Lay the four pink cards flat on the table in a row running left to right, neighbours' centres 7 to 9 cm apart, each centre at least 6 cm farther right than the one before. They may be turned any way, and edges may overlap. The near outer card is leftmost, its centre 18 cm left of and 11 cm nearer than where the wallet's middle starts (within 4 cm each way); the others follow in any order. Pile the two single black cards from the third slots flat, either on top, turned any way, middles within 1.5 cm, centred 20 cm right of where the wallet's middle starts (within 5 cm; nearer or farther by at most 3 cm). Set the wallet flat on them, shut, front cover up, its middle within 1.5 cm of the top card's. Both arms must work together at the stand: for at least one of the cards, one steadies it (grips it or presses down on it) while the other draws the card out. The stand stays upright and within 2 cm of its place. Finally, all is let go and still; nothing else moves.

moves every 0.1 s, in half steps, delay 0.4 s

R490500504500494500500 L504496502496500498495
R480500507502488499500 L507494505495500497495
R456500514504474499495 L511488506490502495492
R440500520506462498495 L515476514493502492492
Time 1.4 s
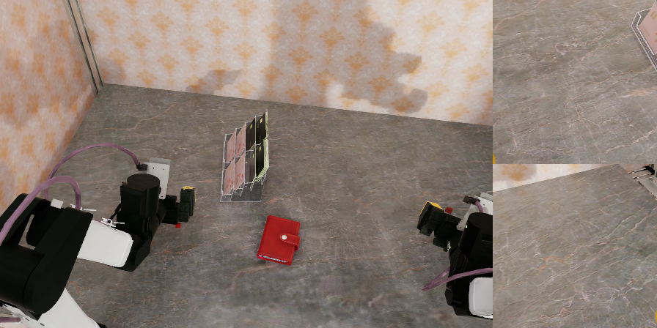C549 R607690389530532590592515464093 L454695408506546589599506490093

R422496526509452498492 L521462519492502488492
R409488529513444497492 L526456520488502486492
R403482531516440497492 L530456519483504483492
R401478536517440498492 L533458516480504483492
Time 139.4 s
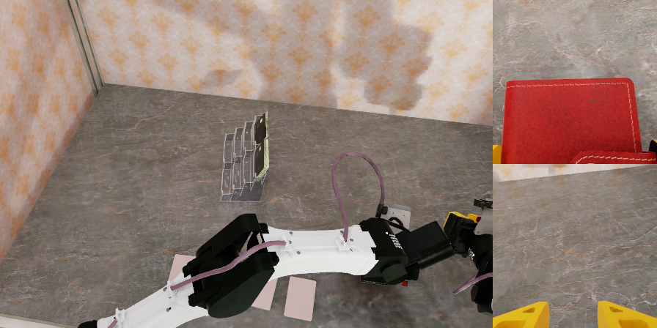C549 R608690388503532595598516491027 L568705375518577561596499473081

L496504501
hold
hold
hold
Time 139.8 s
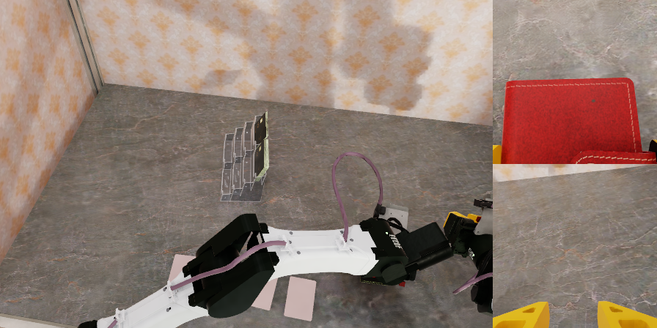C549 R608690388503532595598516491027 L566705375515578561596502474081

L500510503
L501516507
L502518509
L508516509
L509516511
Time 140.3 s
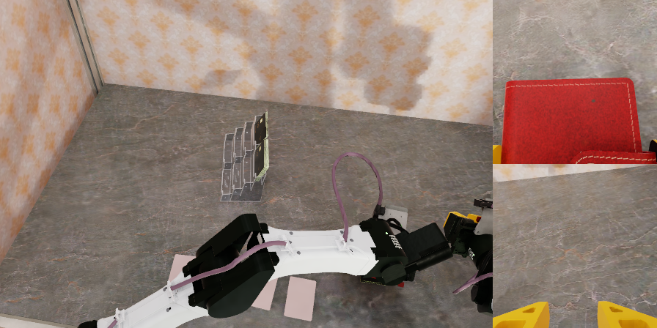C549 R608690388503532595598516491027 L565706375515578561596502474081

L512518511
L512512511502500493500
L515510511502500493500
L515508511503500492500
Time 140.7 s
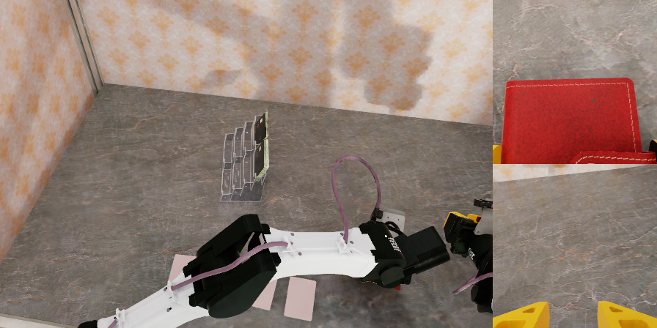C549 R608690388503532595598516491027 L564709375513579560596505474081

L516504512503500492500
L515500511503500492500
L515498511502500493500
L512498511502500493500
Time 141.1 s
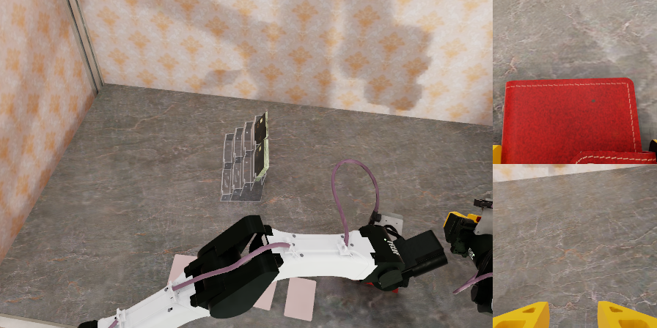C549 R608690388503532595598516491027 L564711375512579560596505474081

L514498509502500493500
L515498511502500493500
L512498511502500493500
L509498508
L507498505
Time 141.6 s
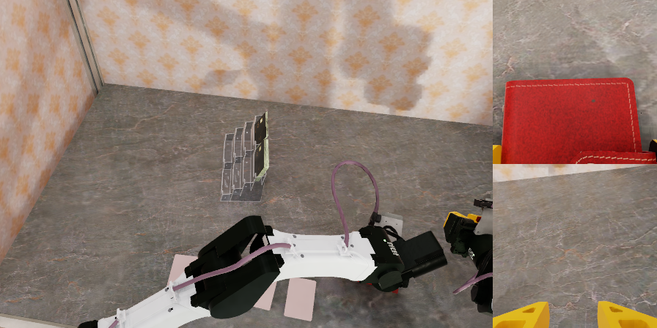C549 R608690388503532595598516491027 L564711375513578561596505474081

L504498502
L504498499
hold
hold
